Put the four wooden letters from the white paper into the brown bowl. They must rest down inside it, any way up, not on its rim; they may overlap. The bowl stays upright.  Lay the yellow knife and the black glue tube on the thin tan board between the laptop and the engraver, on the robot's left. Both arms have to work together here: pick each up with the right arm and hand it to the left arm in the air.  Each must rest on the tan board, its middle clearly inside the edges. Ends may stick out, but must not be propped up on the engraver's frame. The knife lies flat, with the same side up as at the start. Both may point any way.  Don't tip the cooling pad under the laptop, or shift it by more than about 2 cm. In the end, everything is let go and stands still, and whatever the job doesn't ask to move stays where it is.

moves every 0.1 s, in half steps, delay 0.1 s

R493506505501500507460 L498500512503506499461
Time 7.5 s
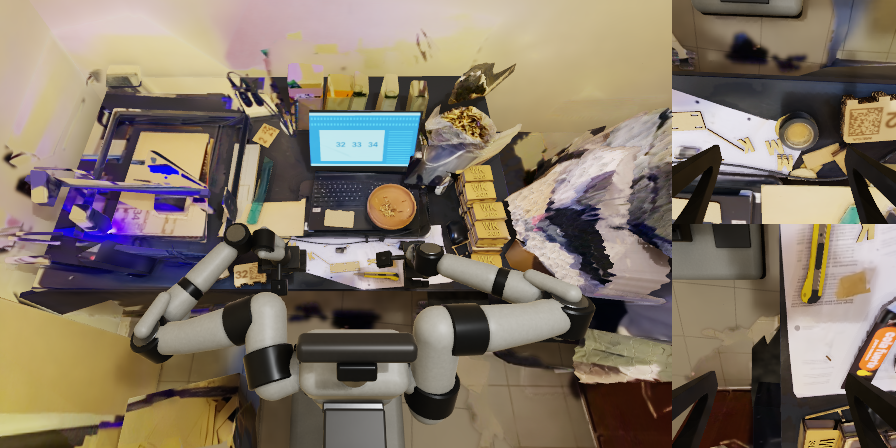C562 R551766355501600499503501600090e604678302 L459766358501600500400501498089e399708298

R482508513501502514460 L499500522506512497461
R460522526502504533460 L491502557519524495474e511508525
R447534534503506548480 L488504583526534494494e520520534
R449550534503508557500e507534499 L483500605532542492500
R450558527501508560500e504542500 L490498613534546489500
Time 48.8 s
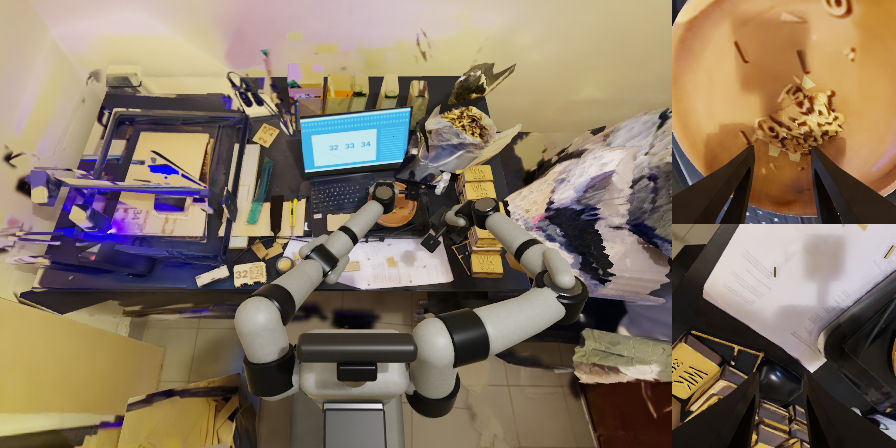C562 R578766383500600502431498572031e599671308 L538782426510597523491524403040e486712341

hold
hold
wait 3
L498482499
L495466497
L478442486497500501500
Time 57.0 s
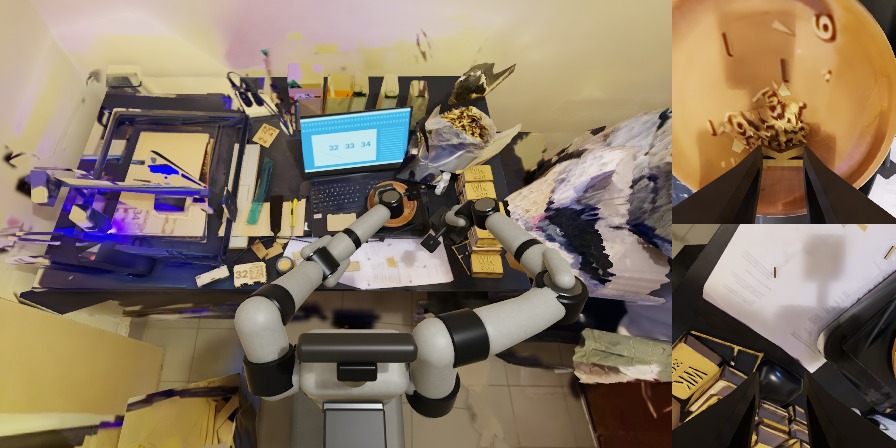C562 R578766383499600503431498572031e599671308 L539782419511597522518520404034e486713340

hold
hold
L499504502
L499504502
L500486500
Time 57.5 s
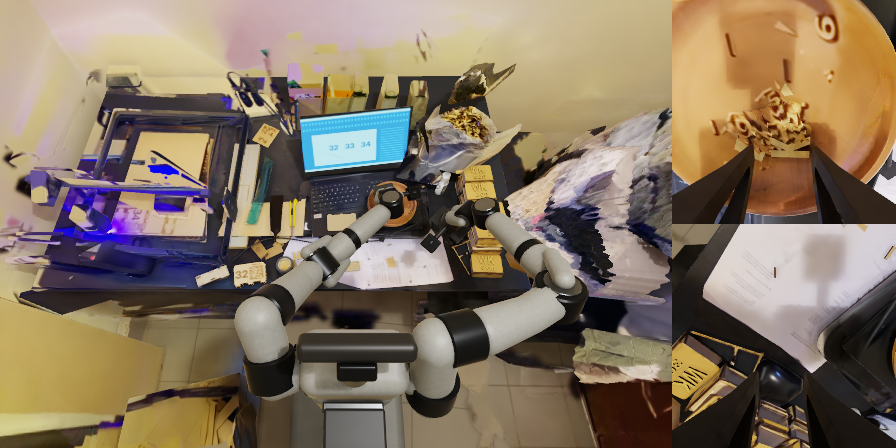C562 R578766383499600503431498572031e599671308 L539782419511597523517521404041e485713340

L495472497
L478444490
L462424486
L426444477496498503500
L396478465490496506500
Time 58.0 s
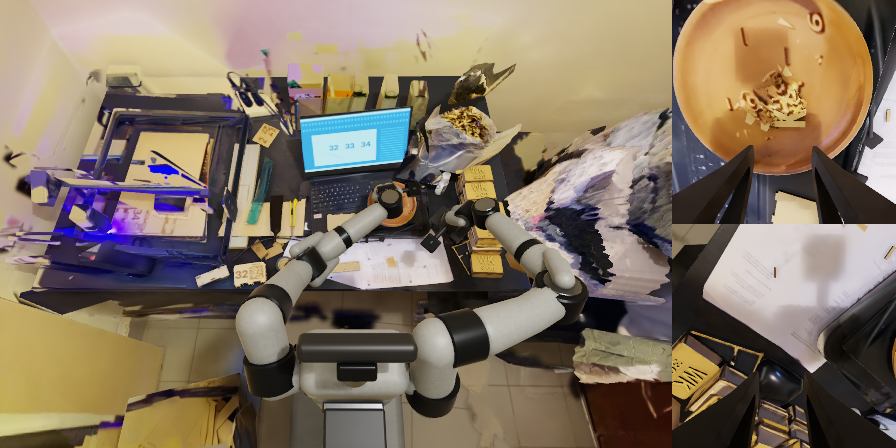C562 R578766383499600503431498572031e599671308 L536771416511597524517522404041e475714341

L373506452486494508500
L366512448486494508500
L368512449487494507500
L371514451488494505500
L372520447487494507500
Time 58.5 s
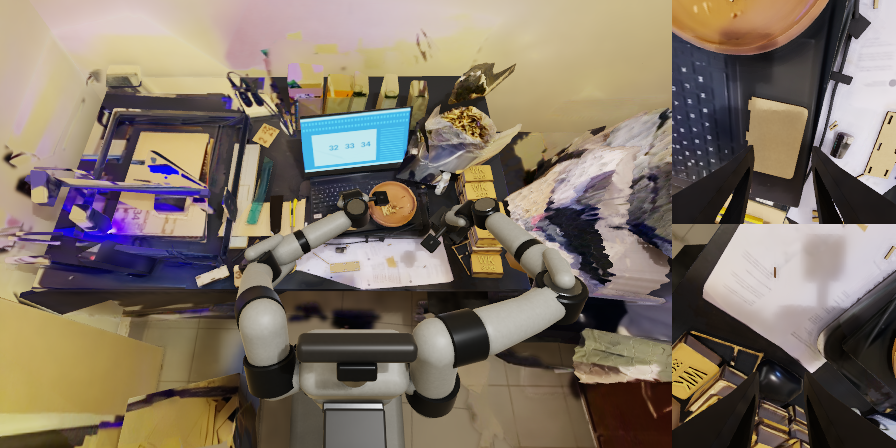C562 R578766383499600503431498572031e599671308 L507771405506599515519513403041e448714338

L375524442487496507500
L375530437485496506500
L374528439485494506500
L378530444485494506500e417476447
L385530448487496507500e426474448
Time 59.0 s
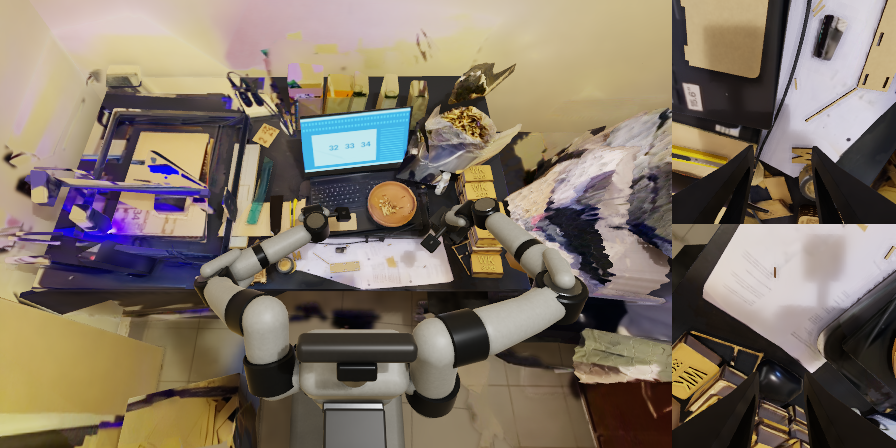C562 R578766383499600503431498572031e599671308 L478776391501600505522505403041e425713328

L417552463493498505500
L447574475
L483574481
L492558486
L496526500
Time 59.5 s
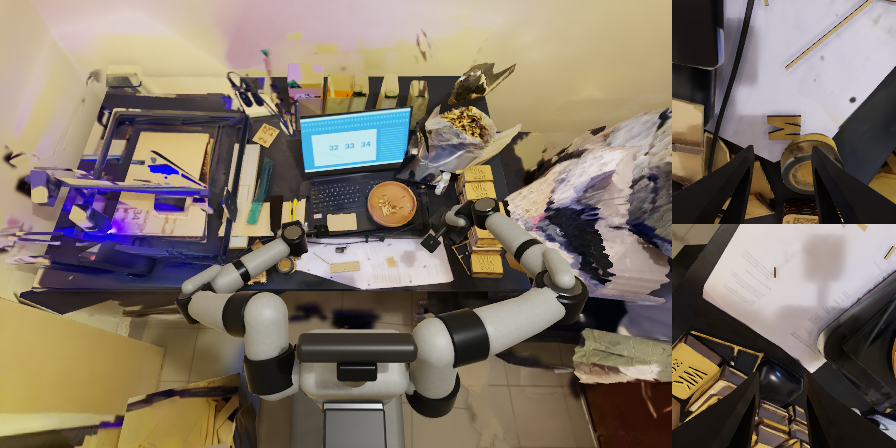C562 R578766383499600503431498572031e599671308 L463789383499600500523500403041e417714319

L503504506
L502498505
hold
hold
L498498503
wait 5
L500514504500498500500
L499528506
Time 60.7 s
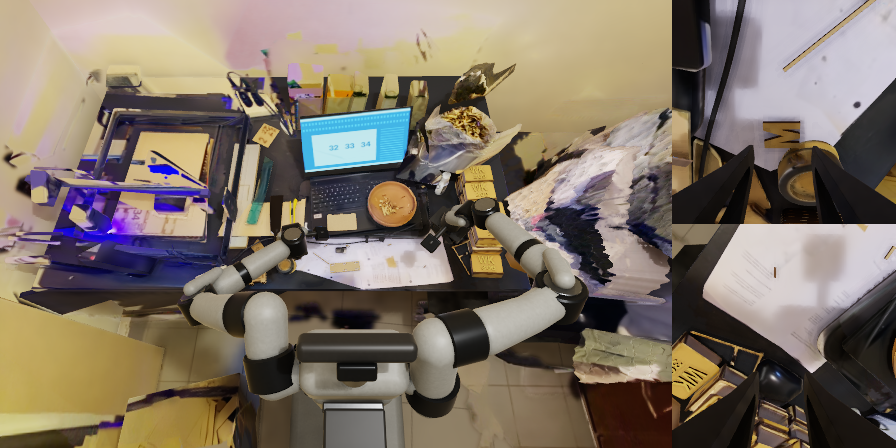C562 R578766383499600503431498572031e599671308 L463792384499600500523500403041e417716319

L500532500
L503530490
L502522492
L502514497
L501510498
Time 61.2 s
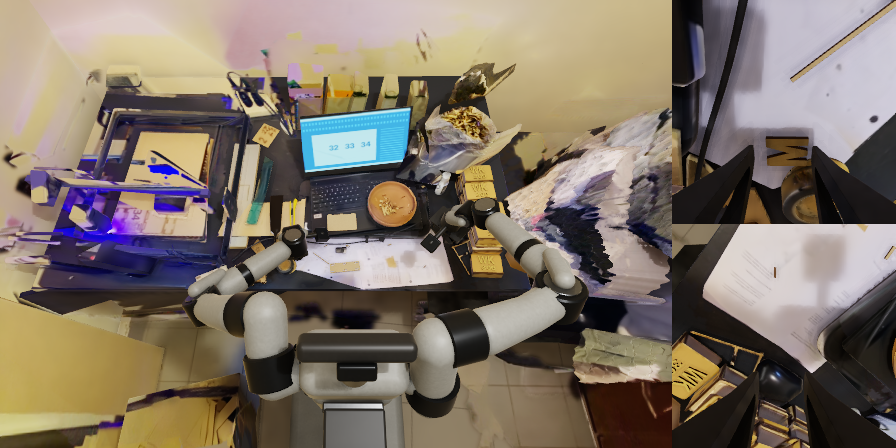C562 R578766383499600503431498572031e599671308 L463797385500600500524500403041e419719319

L499510497
L499508497500500500460
L498506495500500500460
L500506496500500500472
L502508492497500501492
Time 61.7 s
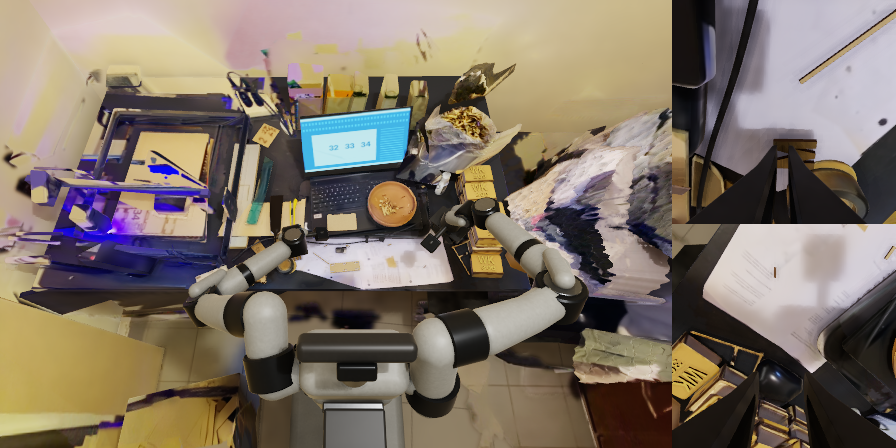C562 R578766383499600503431498572031e599671308 L463797386500600501524501403004e419720319

L502506492
L499504493
L501504494
L501490494
L500476496
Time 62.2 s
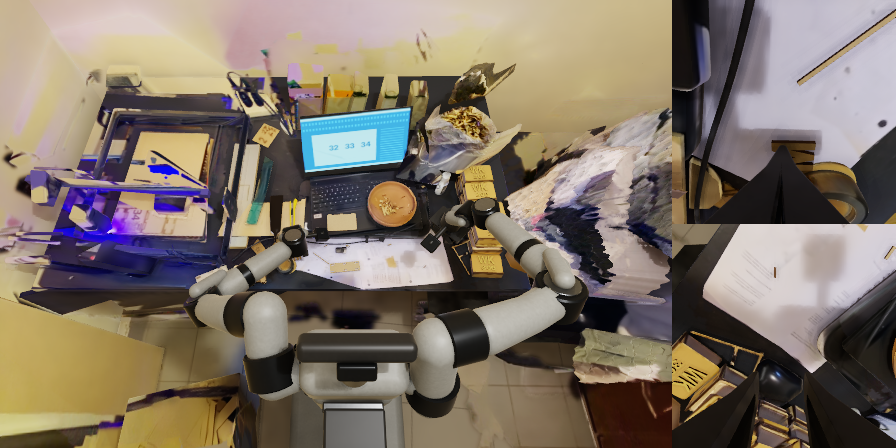C562 R578766383499600503431498572031e599671308 L463797385499600501524501403000e419720319

L499450497
L498428503
L499432511
L498454508
L500480500
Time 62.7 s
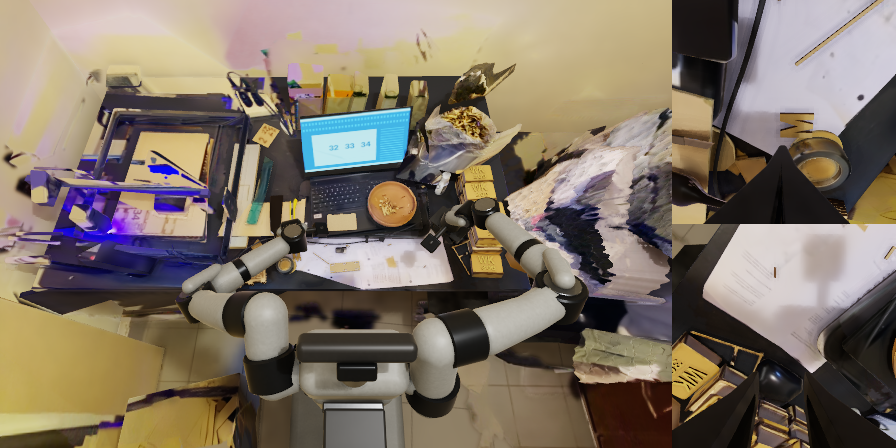C562 R578766383499600503431498572031e599671308 L463787386498600501524502403000e417714320

L502492497
L503494499
L503494499
L503494499
L502494501
L501496503
